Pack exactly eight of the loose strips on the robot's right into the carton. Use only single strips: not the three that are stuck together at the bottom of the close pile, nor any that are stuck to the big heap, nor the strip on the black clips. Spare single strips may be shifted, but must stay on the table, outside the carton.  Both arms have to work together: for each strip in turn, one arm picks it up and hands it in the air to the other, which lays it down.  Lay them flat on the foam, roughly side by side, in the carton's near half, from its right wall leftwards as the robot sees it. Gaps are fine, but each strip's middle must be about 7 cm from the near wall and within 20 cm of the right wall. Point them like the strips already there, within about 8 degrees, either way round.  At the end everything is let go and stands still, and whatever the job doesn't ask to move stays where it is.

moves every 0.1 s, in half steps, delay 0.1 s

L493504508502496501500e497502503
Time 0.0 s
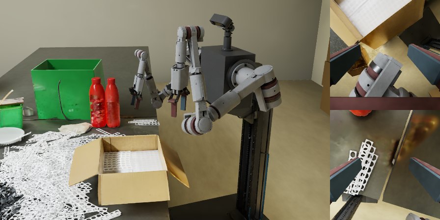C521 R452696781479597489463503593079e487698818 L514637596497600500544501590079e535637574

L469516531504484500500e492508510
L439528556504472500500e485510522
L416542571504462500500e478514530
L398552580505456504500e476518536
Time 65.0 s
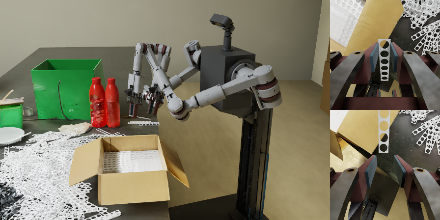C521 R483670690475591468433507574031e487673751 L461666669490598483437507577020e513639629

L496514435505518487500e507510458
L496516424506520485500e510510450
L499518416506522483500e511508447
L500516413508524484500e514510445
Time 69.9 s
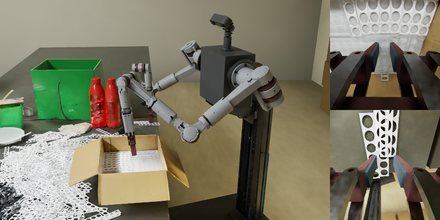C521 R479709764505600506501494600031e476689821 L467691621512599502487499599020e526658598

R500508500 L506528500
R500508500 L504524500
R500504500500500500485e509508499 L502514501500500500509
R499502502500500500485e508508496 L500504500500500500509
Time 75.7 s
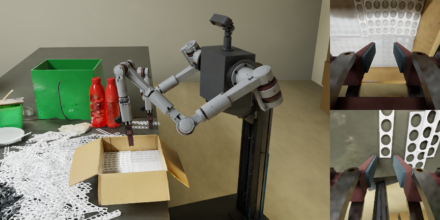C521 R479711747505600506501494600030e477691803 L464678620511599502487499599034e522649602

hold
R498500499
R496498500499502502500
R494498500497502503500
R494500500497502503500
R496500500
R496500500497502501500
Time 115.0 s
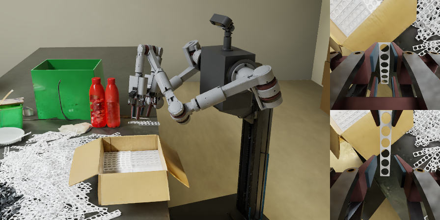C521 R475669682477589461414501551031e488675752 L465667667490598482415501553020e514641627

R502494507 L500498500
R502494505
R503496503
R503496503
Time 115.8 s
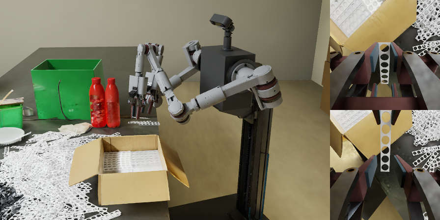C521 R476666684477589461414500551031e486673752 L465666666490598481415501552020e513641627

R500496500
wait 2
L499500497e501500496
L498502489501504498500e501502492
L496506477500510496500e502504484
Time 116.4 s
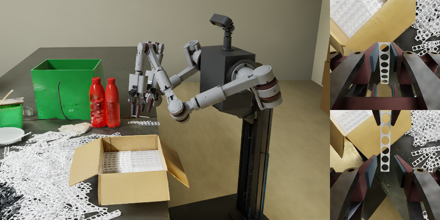C521 R476664684477589460414500551031e485671751 L465665666490598481415502553020e513640627

L492508463500514494500e503504475
L491510454502516490500e505504470
L493512444502518488500e506504466
L491512437502522488500e508506460
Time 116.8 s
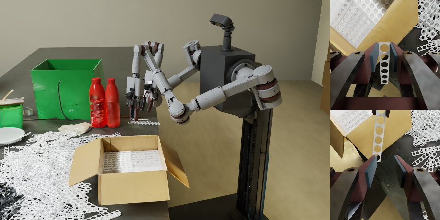C521 R476664684477589460414500551031e485671751 L463667658494598483423506563020e514641622

L491514431502524488500e510506455
L495514426504524489500e512506451
L497514422507526488500e514506450
L496514418507528488500e514504450
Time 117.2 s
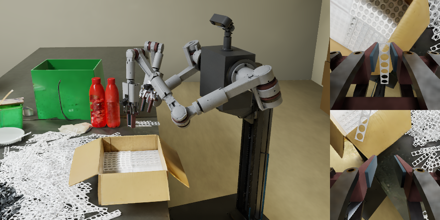C521 R476664684477589460414500551031e485671751 L462669643500599486438511578020e516642612

L498512418506528489500e516504451
L502512420508526490500e518504451
L504510420510526491500e518502451
L505508423509526493500e519502454
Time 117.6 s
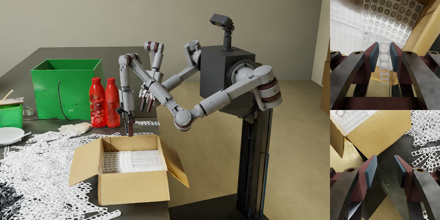C521 R476664684477589460414500551031e485671751 L462672626506599492459510591020e520643602

L507508428508524495500e519502456
L509506435508522495500e519502460
L507504441508520496500e517500466
L506504449507516498500e516500469
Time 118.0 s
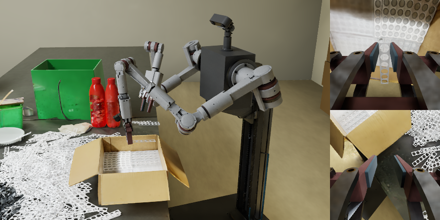C521 R476664684477589460414500551031e485671751 L463674611509600497478505597020e523643593

L507504458505512498500e513502475
L507502470504510500500e508500484
L504500484e506500489
L500502494e501500496
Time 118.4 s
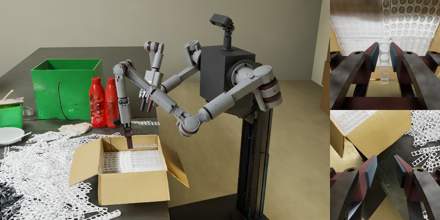C521 R476664684477589460414500551031e485671751 L464674603510599500487502599020e526643589

hold
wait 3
R492500497501506498500e501498498
R473502492499518491500e501496496
R449506488497532484500e502494494
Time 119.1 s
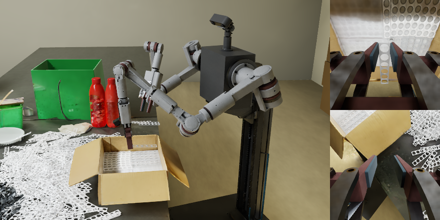C521 R474665683477589462416502555031e486671750 L464674603510600500487501599020e526643588

R427514484496546477500e503492491
R414526485498556471500e505488487
R407542493503562469500e506486485
R406558500505566468500e506484483
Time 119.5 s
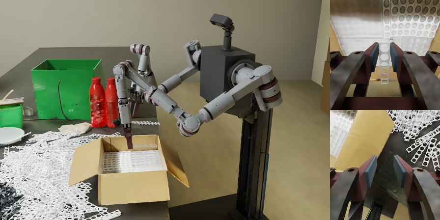C521 R457669681480593468445516582031e486669748 L464674603510600500487501599020e526643588

R414574507510566467500e506484483
R428584516515564471500e506484483
R446590520518558475500e506484485
R462590522519550477500e505486487
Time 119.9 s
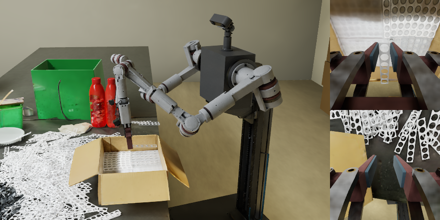C521 R439686683489598485497515599031e488665745 L464674603510600500487501599020e526643588

R476584525520542482500e504488489
R490570522517532487500e506490489
R498552516512520490500e505494493
R501530509507510494500e501496496
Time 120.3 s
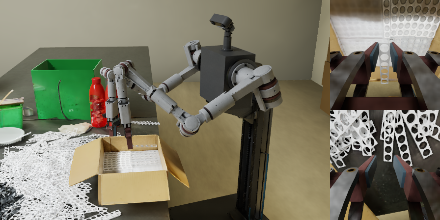C521 R434703689499600500528500596031e489663742 L464674603510600500487501599020e526643588

R501510503e501498498
hold
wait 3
R500504500 L502512501
R500508500 L504522500
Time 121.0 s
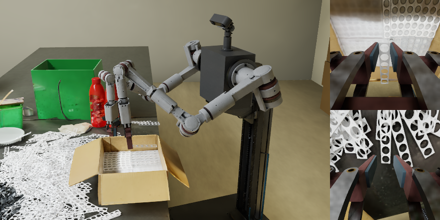C521 R434705689501600502531497595031e489663742 L464675603510600500487501599020e526644588

R499510502 L506528500
R501510503 L506528500
R502510501500498500500e487508517 L506528500
R500510500e483508517 L504528500e505528510
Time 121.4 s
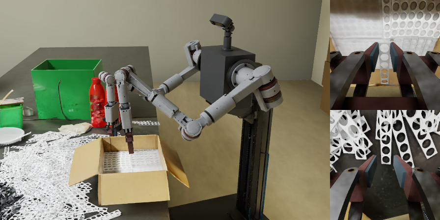C521 R434707689501600502530498595031e489664742 L465680603510600501487501599020e528648588

R495510507 L504528500e504528512
R499510502 L505526504
R500510500 L506526502
R499508502 L504526500
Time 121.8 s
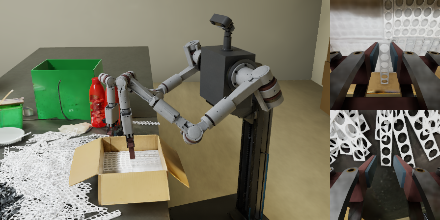C521 R434709689500600502530498595031e487665745 L467686603510599500487501599020e529653588

R499508502e489504513 L506528502
R500508500e486504514 L506528500
R497508503 L504526500
R499508502 L504524500
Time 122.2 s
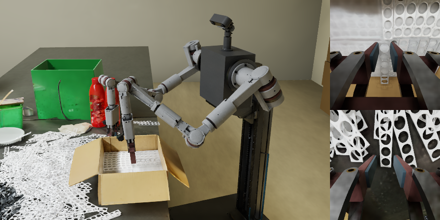C521 R434711689501600502530498595031e486666746 L467692603510600501487501599020e531657588

R500508500 L504522500
R500506500 L504520500
R500504500 L504518500
R499504502 L503512499
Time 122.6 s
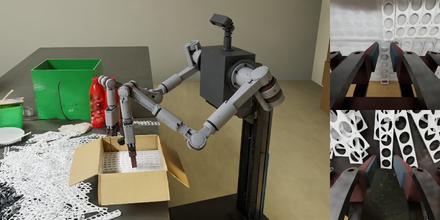C521 R434712689500600502530498595031e486667747 L468696603510600501487501599020e533660588

R500502500500498500485e490500509 L500504500500500500509
R500502500500498500485e490500509 L500500500500500500509
R497502503502500501491 L500500500500500500506
hold
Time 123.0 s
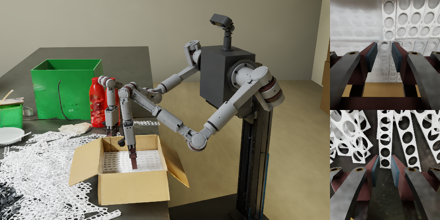C521 R434712688500600501529499596020e485667748 L468697603510600501487501599028e533661588

hold
hold
R500488500500500500508 L496490499500500500507
R499476502 L490480498500500500507
R500474500 L487476500500500500505
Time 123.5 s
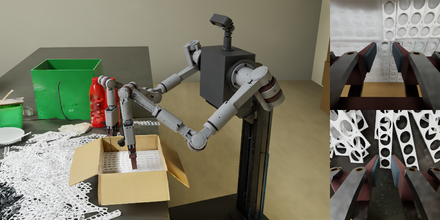C521 R434711689501600503529497596020e485666748 L468696603510599500487501599032e533660588

R500472500 L487476500
R500472500 L487476500
R498484499 L494486500
hold
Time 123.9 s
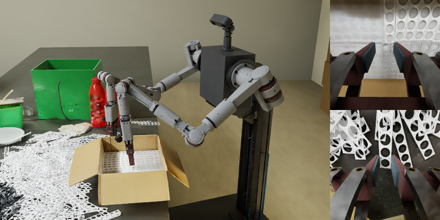C521 R434706690501600503529497596020e484664747 L466692602510599500487501599034e531656588

Re493500508
Re493500508
hold
hold
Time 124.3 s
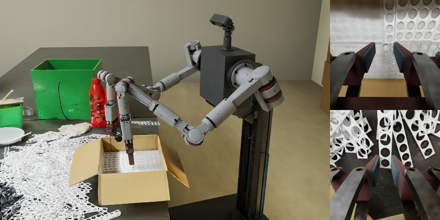C521 R434705689500600502529498596020e483663747 L465691602510599500487501599034e530655588

hold
hold
hold
hold
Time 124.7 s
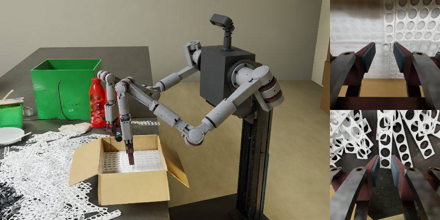C521 R434705689500600502529498596020e483663748 L465691602510599500487501599034e530655588

hold
L499498504e497498503
L496490518497494501500e491496512
L491478537495488502500e482492525
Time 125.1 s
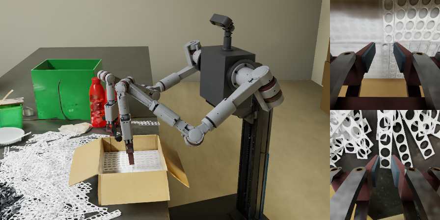C521 R434705689500600502529498596020e483663748 L465691603510599500486501599034e530655590

L486468555492484504500e476488536
L486460567491480507500e473486545
L486452578490476509500e470484553
L488446585490474511500e467478560
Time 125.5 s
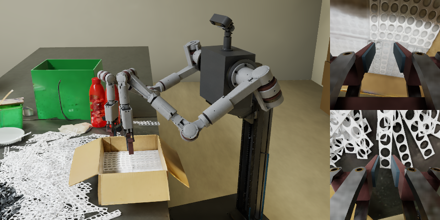C521 R434705689500600502529498596020e483663748 L463684615507600495470507595034e525653598

L490440590489474513500e468474565
L494436592491472514500e469472567
L496436590492472516500e472472569
L500440585492474516500e476472566
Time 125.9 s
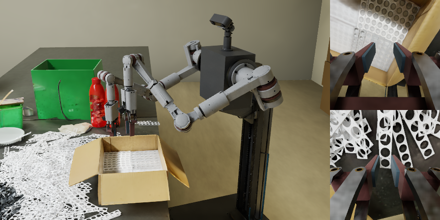C521 R434705689500600502529498596020e483663748 L461671634500599488448510585034e518648611

L505444579494476517500e482474561
L507448569496478516500e484476554
L507458556497482514500e488478545
L504468540498486510500e492484533
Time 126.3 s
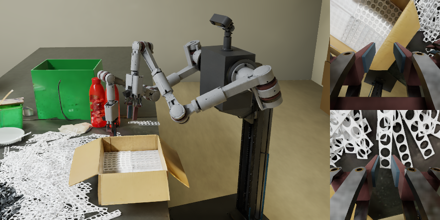C521 R434705689500600502529498596020e483663748 L463659650491598482432507573034e514643623

L502482524498492506500e497490520
L501494509e499496508
hold
hold
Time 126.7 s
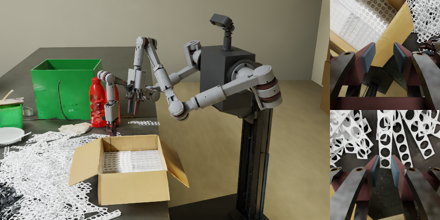C521 R434705689500600502529498596020e483663748 L463656654488597480428505569034e513641627

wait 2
R504496495497496501500e502504501
R512480479492484505500e506510502
R523460462484468509500e508514501
R538444450478454513500e512522502
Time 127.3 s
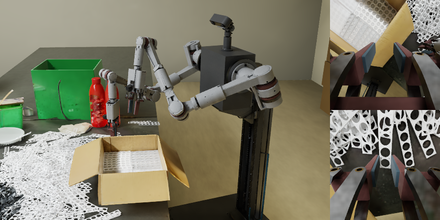C521 R435702686498600498521503598020e483664748 L463656654488597480428505569034e513641627

R558432442474444518500e515526506
R577426441474436524500e518530504
R593426449475430527500e519530505
R606432460477430528500e519528505
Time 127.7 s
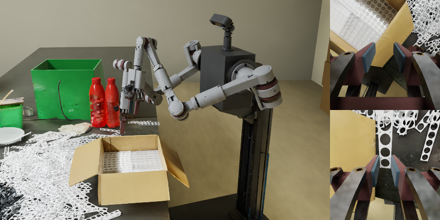C521 R450686674489596475473521594020e486670749 L463656654488597480428505569034e513641627

R607442471481436527500e518526504
R599454481487444525500e514520503
R580466491490456522500e511516504
R548482496493474512500e508512503
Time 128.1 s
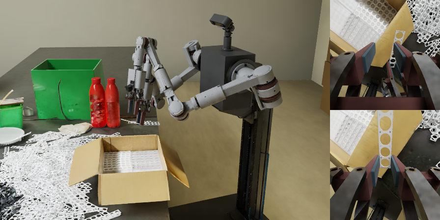C521 R472674668486589457430522568020e489674750 L463656654488597480428505569034e513641627

R517496500497492503500e504504501
hold
hold
hold
